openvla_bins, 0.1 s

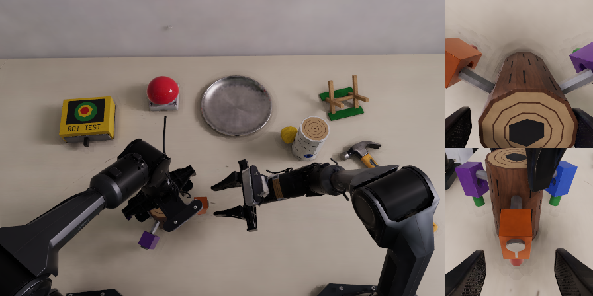R -9 121 817, -92 24 30, -10 -90 43, 55. L -127 121 784, 0 44 90, -81 53 -25, 80. Camera 876, 0 -43 -90

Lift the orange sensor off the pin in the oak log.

128 128 128 128 128 128 138 128 128 128 127 128 128 128
